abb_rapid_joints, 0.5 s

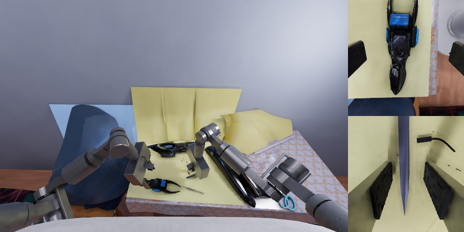R joints 150 -94 -140 -46 39 95 -72, 504 -116 16, 1 0 -100, 94 33 1, 34. L joints -116 -87 146 -104 -34 102 29, 424 127 123, -3 -27 -96, -99 10 0, 94. Torso joints 314. Base. Camera 57 0 841, 76 1 -65, 0 -100 -1
T_ROB_R: MoveAbsJ [150.1,-94.4,-139.6,-46.2,39.2,94.6,-72.3], vmax, fine, tool0;
T_ROB_R: g_MoveTo 33.9;
T_ROB_L: MoveAbsJ [-116.2,-87.3,146.2,-104.3,-33.8,101.6,28.8], vmax, fine, tool0;
T_ROB_L: g_MoveTo 93.8;
Set_torso [314.0];
Set_base [0.0,0.0,0.0];

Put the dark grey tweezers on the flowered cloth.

T_ROB_R: MoveAbsJ [149.4,-94.8,-138.4,-45.2,38.1,93.9,-73.2], vmax, fine, tool0;
T_ROB_R: g_MoveTo 0.0;
